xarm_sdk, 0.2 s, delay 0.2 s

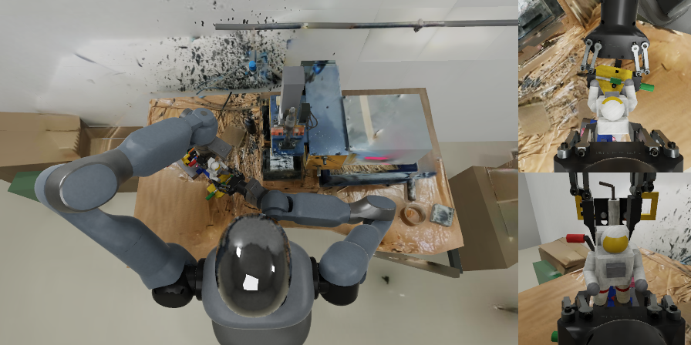R 394 158 208, 55 74 -39, 80 -61 -3, 63. L 408 176 282, 5 9 -99, -84 55 0, 42. Camera -16 -15 1283, 36 1 -93, -1 -100 -1
right.set_servo_cartesian([393.7, 157.5, 207.6, -175.8, -67.1, 48.8])
right.set_gripper_position(518)
left.set_servo_cartesian([408.4, 176.1, 282.3, 179.8, 6.0, -123.1])
left.set_gripper_position(347)

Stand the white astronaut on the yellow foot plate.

right.set_servo_cartesian([384.9, 146.5, 213.5, -175.6, -67.0, 48.7])
right.set_gripper_position(525)
left.set_servo_cartesian([408.3, 176.0, 282.3, 179.8, 6.0, -123.2])
left.set_gripper_position(210)
